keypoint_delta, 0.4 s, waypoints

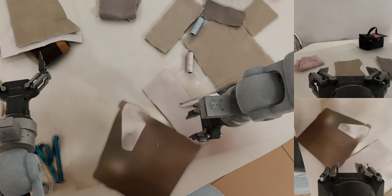R 103 1042 164, -37 93 -5, -12 0 99, 44. L -303 969 327, -13 26 96, 99 -2 14, 102. Camera 1114, 0 97 22, 100 0 0

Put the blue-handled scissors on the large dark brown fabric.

R598514592501501486500500519
